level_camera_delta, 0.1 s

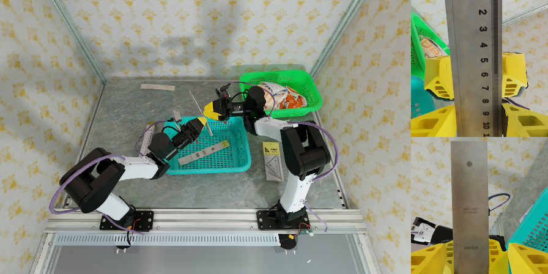R 8 620 467, -99 -3 -10, -6 93 35, 53. L -7 629 425, 74 -15 66, 11 -93 -34, 34. Camera 855, 0 87 50, 100 0 0

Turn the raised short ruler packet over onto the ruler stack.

R532502498499497500499 L477508490488503524494
